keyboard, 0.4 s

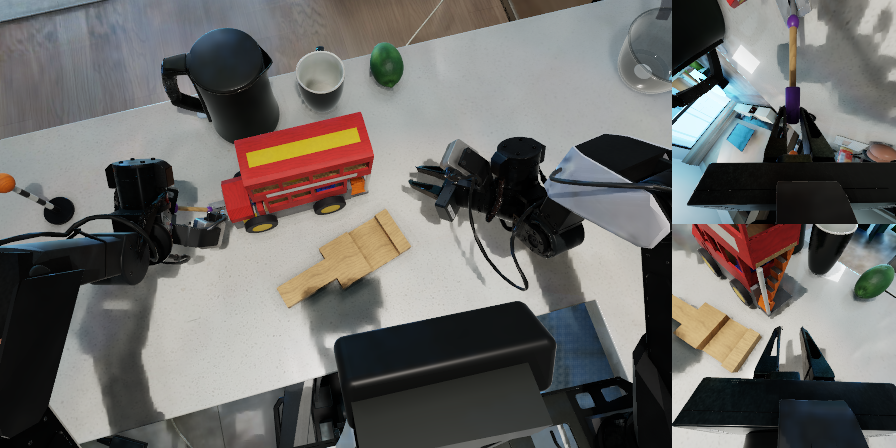R 145 724 281, -75 50 44, 51 0 86, 23. L -289 700 220, -29 82 50, -27 43 -86, 16. Camera 816, 0 96 27, 100 0 0

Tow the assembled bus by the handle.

R> x1 L> a22 s7 x16
